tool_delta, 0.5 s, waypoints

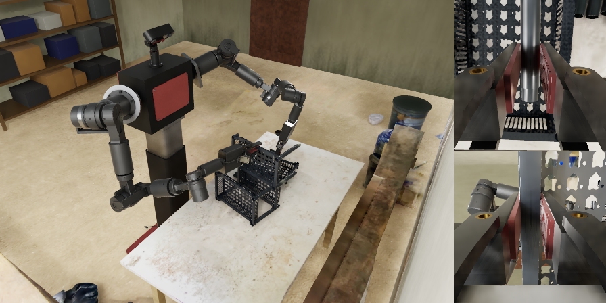R 130 820 1237, 69 12 71, -9 99 -9, 15. L 269 1069 1544, -23 97 11, 50 2 87, 17. Camera 1165, 0 56 83, 100 0 0

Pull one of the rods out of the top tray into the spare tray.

R502500499500500500485 L486506561500501501494
